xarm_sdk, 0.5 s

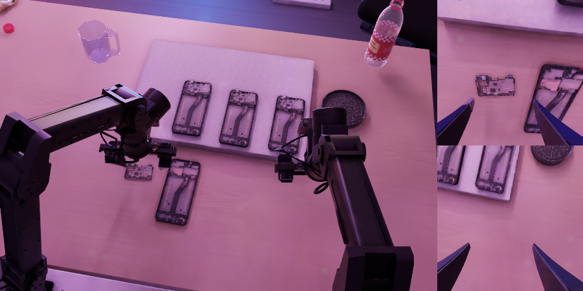R 328 -242 129, 39 8 -92, 18 -98 -1, 86. L 326 144 40, 5 1 -100, 8 -100 -1, 80. Camera -227 -137 1066, 53 9 -84, 17 -99 0
right.set_servo_cartesian([327.8, -241.9, 128.8, -179.3, -23.7, 9.8])
right.set_gripper_position(834)
left.set_servo_cartesian([326.4, 143.7, 40.4, -179.7, -2.6, 4.6])
left.set_gripper_position(775)

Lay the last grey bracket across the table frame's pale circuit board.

right.set_servo_cartesian([327.5, -242.0, 128.7, -179.3, -23.7, 9.8])
right.set_gripper_position(847)
left.set_servo_cartesian([331.4, 157.7, 38.6, -179.9, 0.4, 5.1])
left.set_gripper_position(771)
